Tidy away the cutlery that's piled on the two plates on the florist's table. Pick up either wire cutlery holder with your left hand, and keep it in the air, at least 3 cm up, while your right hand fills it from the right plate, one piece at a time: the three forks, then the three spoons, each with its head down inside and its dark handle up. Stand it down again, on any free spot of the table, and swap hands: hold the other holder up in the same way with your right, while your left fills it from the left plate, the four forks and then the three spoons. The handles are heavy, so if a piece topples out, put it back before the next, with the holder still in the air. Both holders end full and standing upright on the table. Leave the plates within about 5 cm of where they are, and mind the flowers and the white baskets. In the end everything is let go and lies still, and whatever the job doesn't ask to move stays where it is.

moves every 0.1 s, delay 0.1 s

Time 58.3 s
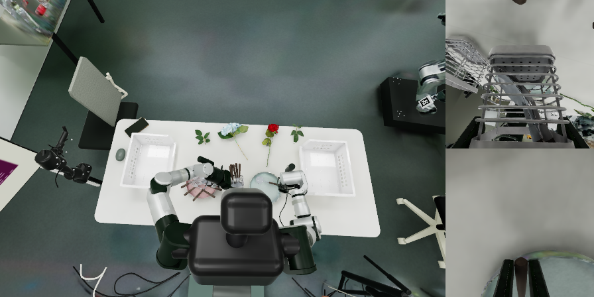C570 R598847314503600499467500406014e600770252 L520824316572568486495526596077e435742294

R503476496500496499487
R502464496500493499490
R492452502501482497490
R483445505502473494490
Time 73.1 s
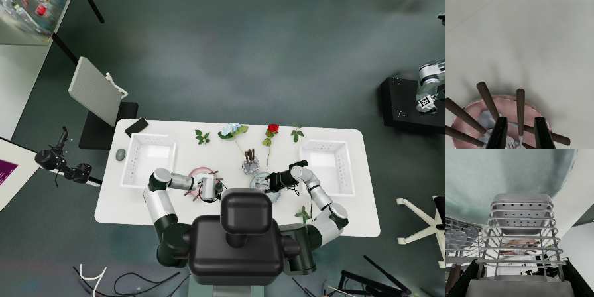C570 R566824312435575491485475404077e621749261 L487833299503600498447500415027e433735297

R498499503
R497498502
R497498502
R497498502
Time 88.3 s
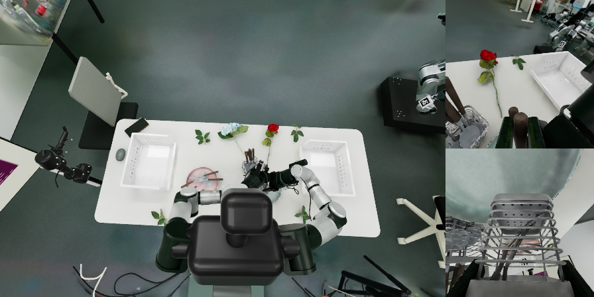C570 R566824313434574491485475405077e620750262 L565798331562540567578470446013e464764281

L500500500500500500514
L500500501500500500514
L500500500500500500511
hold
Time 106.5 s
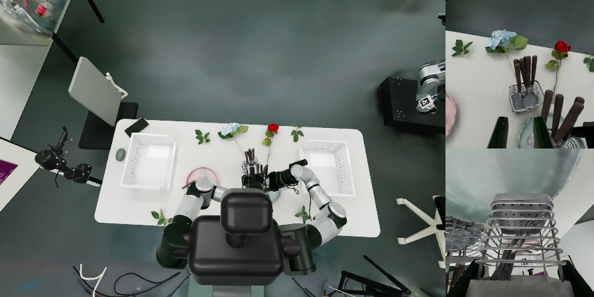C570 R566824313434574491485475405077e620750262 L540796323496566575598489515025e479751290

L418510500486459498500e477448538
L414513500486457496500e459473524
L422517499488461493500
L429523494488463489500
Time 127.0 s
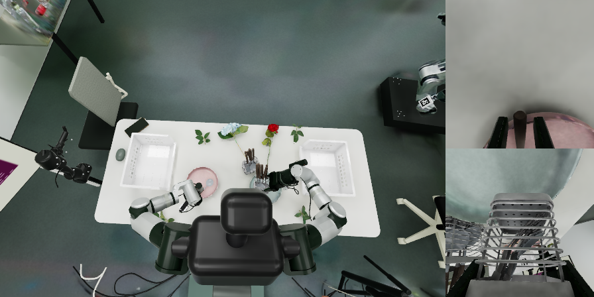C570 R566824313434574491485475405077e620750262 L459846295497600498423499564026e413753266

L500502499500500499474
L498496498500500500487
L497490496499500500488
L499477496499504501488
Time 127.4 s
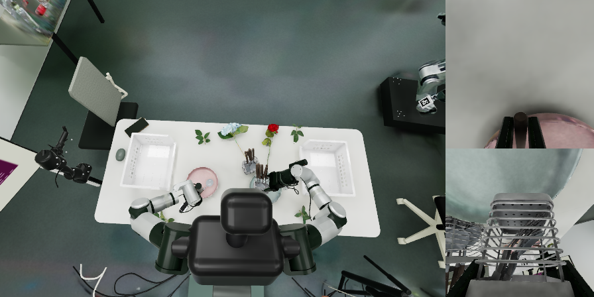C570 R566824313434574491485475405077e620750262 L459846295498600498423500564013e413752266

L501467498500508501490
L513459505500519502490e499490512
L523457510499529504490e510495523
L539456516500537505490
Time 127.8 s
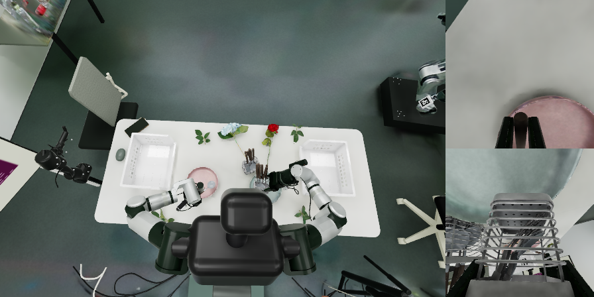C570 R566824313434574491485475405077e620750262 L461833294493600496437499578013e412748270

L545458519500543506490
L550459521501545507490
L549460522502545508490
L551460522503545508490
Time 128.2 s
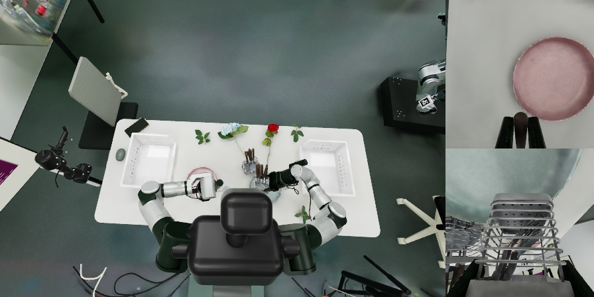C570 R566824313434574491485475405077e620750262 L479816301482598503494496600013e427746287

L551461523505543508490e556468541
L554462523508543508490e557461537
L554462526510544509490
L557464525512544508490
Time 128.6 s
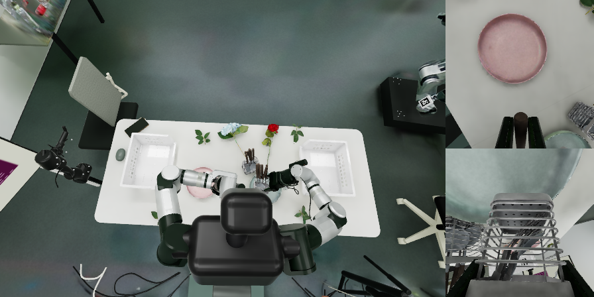C570 R566824313434574491485475405077e620750262 L500800310479595524556492582013e449735301

L558465525513542507490
L561467525515541505490e542457508
L563468526517540503490e535458504
L562470528519539501490
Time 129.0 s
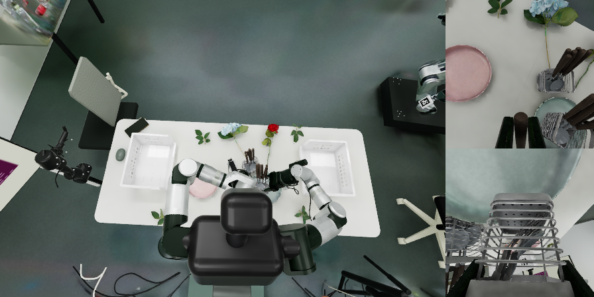C570 R566824313434574491485475405077e620750262 L525787320495586551594487532013e467721306

L564473526519537499490
L562479525519533496490
L562483525518530494490
L548495520514523495490
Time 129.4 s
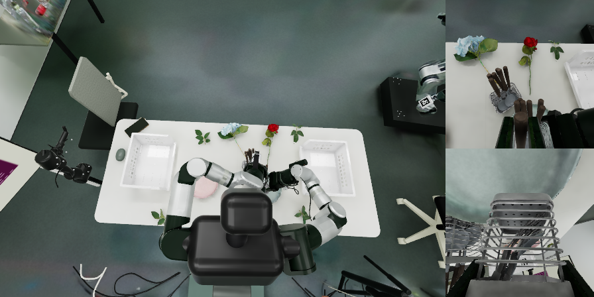C570 R566824313434574491485475405077e620750262 L552776331530569566595482475013e475714306

L536502515511517496490e504517498
L519509508506509498490e502518498
L507512503501503499490
L502507500
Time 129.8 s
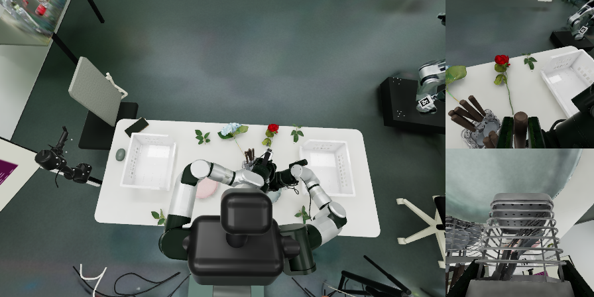C570 R566824313434574491485475405077e620750262 L565776336547558567587482454013e476718305

L500503500
hold
hold
L500505498
L500508497
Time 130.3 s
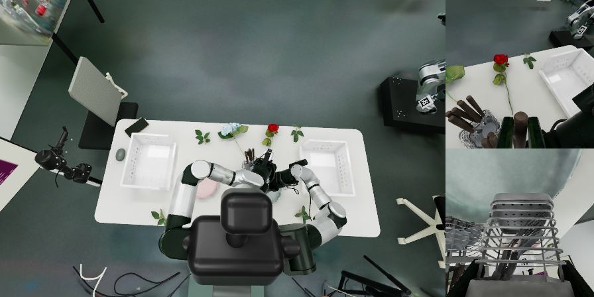C570 R566824313434574491485475405077e620750262 L566778336548557566586482453013e477719304

L500518493
L500525490
L499533486
L498536486
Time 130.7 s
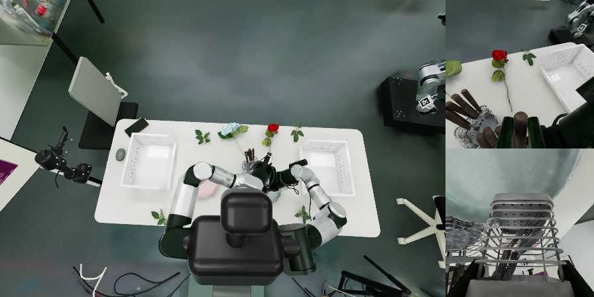C570 R566824313434574491485475405077e620750262 L566785333548557566586482453013e478724303

L498532487e501529491
L499525490e499527491
L499515494
L499508497
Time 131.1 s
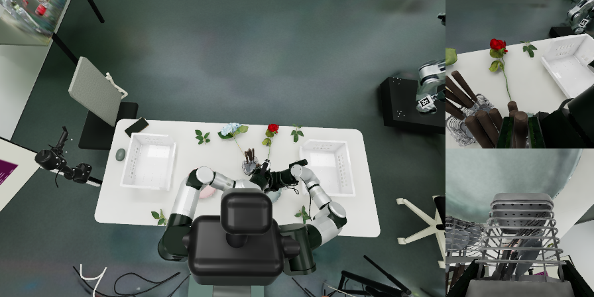C570 R566824313434574491484475405077e620750262 L566796328548557566586482453013e479733300

L499503500500499500514
L499503499500499500514
L500502499500500500511
hold
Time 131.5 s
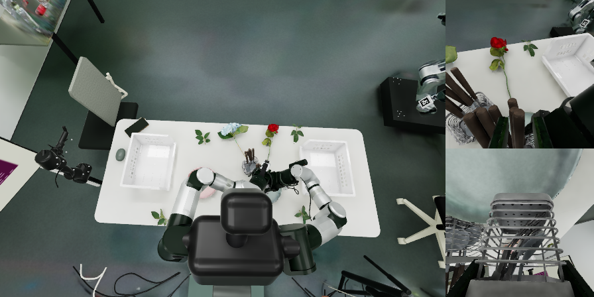C570 R566824313434574491484475405077e620750262 L566797328548557567587482453024e479735300

hold
hold
L497497497
L495493495
L484488491498500501500
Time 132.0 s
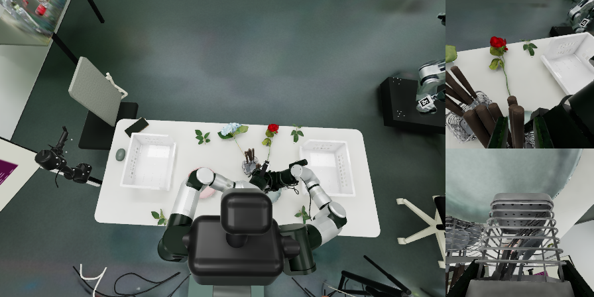C570 R566824313434574491484475405077e620750262 L565797327548557566586482453025e479735300

L474484488495500502500
L457487489490500504500
L445492491486500506500e446486510
L434497495483500507500e436485505
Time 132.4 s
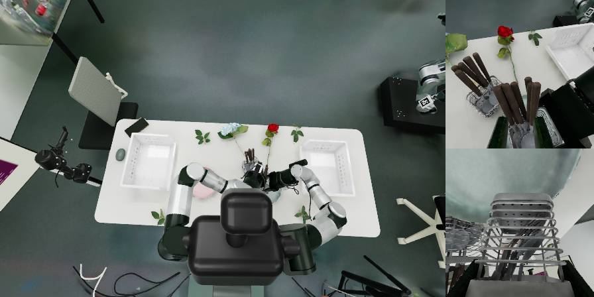C570 R566824313434574491484475405077e620750262 L551793322545567559587482455025e466729304

L430502494479500507500
L434503497481500507500
L443501500485499506500
L461500500490499504500e467489491
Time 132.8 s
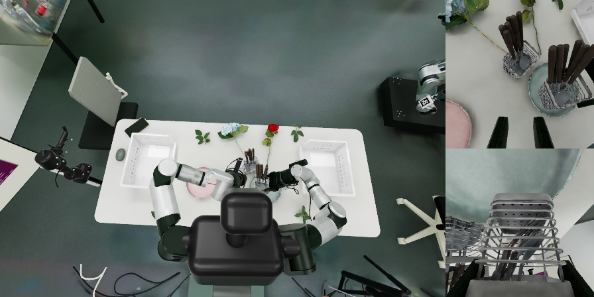C570 R566824313434574491484475405077e620750262 L524795319536585537589479460025e443721304

L475499501494500503500e478496493
L490499499496500501500
L497499501
hold
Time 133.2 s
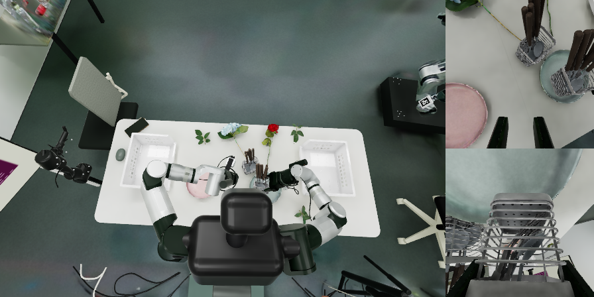C570 R566824313434574491484475405077e620750262 L515795319533590530590480462025e434718302

hold
R498498497
R497496494501501500490
R493493485504504500490
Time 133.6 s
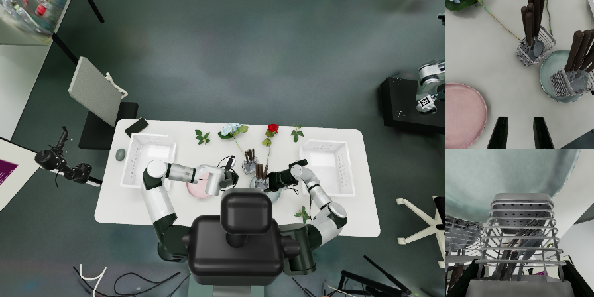C570 R565823312434574491484475405077e621749261 L515795319533590529590479462025e434718302

R490490477505506499490
R487490466505507499490
R484491462506508498490
R483498458507508498490
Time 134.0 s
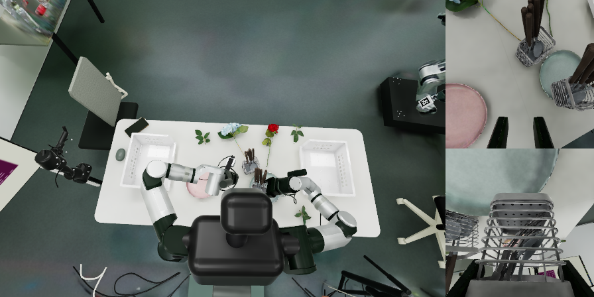C570 R561820304435576504474483405077e628744250 L515795319533590530590479462025e434717302

R481504457507508498490
R482513457505509498490
R481517460506508499490
R482522466505507499490
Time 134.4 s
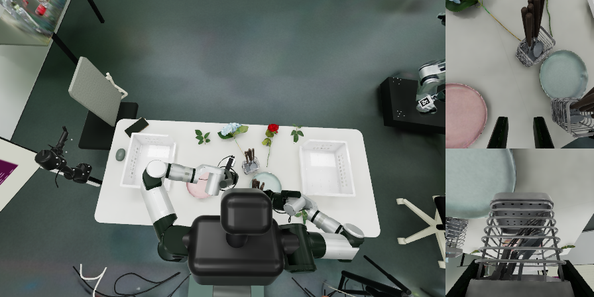C570 R554823289440577521461495408077e630742236 L515795319533590530590479462025e434717302

R483524471504507500490
R488523482503505501490
R493522487501504500490
R497517495
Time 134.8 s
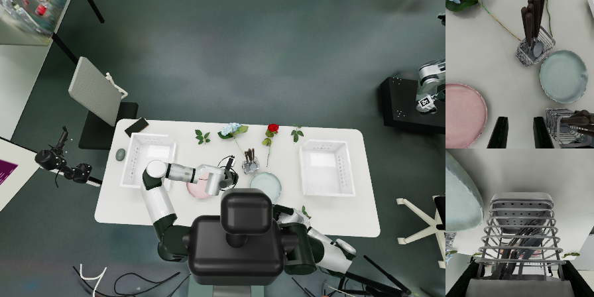C570 R549832279443577529454500411077e623750222 L515795319533590530590479462025e434717302

R497512498
R498507501
R498502501
R498501500500500501514
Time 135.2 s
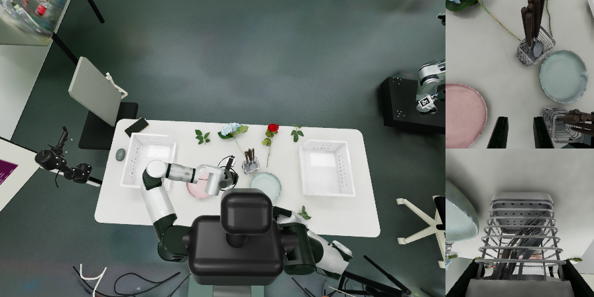C570 R549837278444577530453500412077e621753220 L515795319533590530590479462025e434717302

R499501500500500501509
R500500500500499500508
R501501499
Re497502496
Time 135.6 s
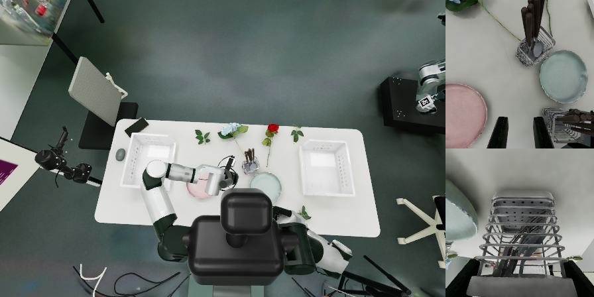C570 R548837278443577530453500412085e621753221 L515795319533590530590479462025e434717302

Re497502496
hold
hold
hold
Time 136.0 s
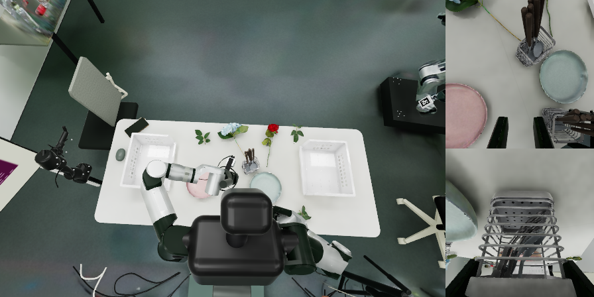C570 R548837278443577530453500412085e620753220 L515795319533590530590479462025e434717302

hold
R504499498
R508497496
R517492491
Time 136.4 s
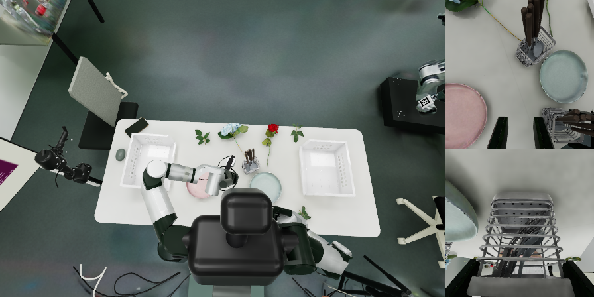C570 R549837277443577530454500411085e621752220 L515795319533590530590479462025e434717302

R524488487
R531481483
R534475482
R530472483
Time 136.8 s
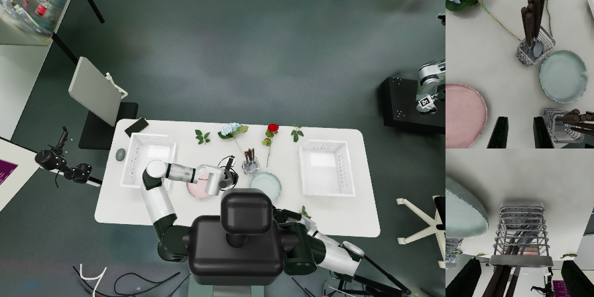C570 R559830273443576530453500412085e629740220 L515795319533590530590479462025e434717302

R525472485e516454503
R515478490e509468501
R509485494
R503492497
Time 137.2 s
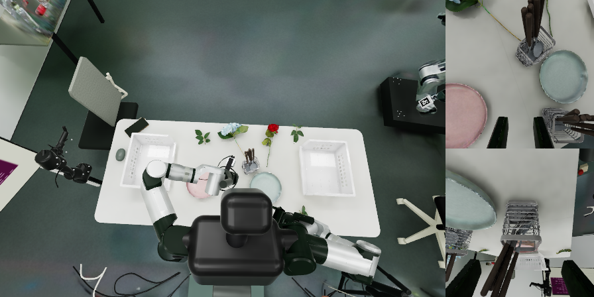C570 R568820268443577530454500411085e635724222 L515795319533590530590479462025e434717302

R501498499
hold
hold
hold
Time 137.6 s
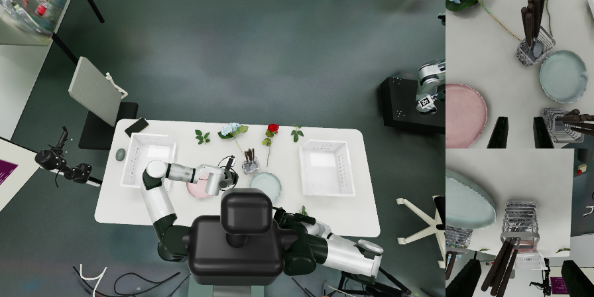C570 R568819267443577530454500411085e636722222 L515795319533590530590479462025e434717302

hold
hold
hold
hold
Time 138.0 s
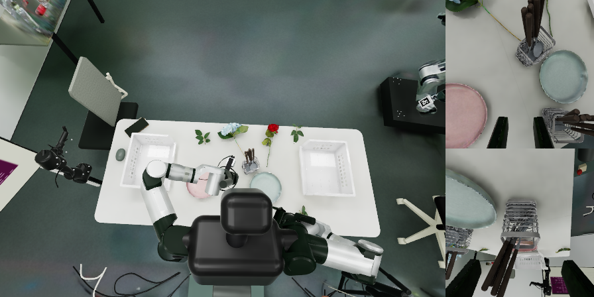C570 R568819267443577530454500411085e636722222 L515795319533590530590479462025e434717302

hold
hold
hold
hold
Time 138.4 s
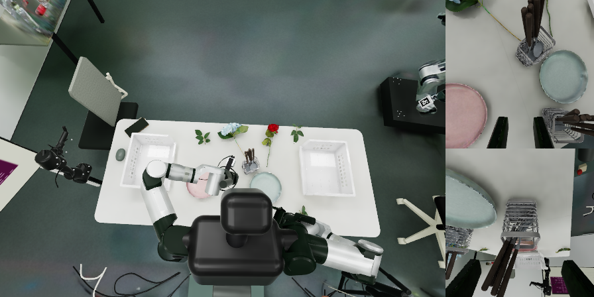C570 R568819267443577530454500411085e636722222 L515795319533590530590479462025e434717302

hold
hold
hold
hold
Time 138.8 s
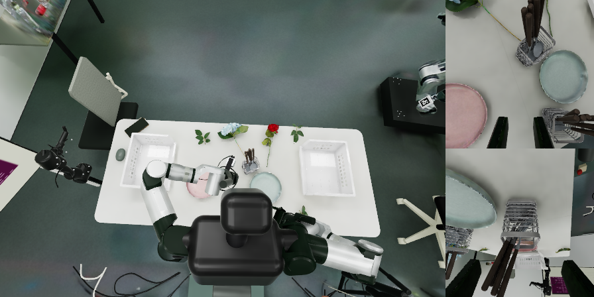C570 R568819267443577530454500411085e636722222 L515795319533590530590479462025e434717302

done
